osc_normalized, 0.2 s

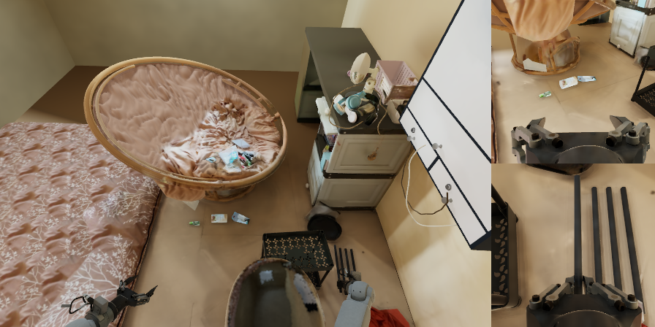R 468 -440 47, 47 -1 -88, -5 -100 -2, 12. L 300 454 396, 77 -32 -56, -37 -93 2, 97. Camera -51 34 1489, 68 4 -73, 6 -100 0

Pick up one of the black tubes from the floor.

[-0.013, -0.004, 0.339, -0.031, -0.071, 0.117, 1.00, -0.007, -0.002, -0.010, 0.005, 0.009, -0.004, -1.00]
